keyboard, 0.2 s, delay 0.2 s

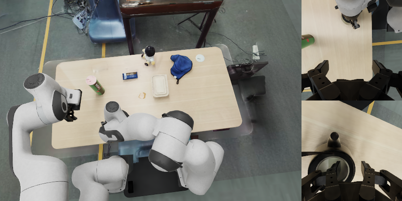R -272 1128 194, -23 97 -10, -88 -25 -40, 42. L -389 824 214, 0 100 -5, 3 -5 -100, 85. Camera 1175, 0 95 31, 100 0 0

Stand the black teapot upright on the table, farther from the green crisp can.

R> x1
